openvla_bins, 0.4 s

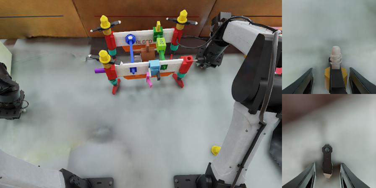R 294 -140 665, 8 25 97, 93 34 -16, 38. L -509 70 550, -56 46 69, -18 -88 45, 52. Camera 553, 0 -43 -90

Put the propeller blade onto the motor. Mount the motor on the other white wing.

128 128 128 128 129 129 62 128 128 127 127 128 128 102
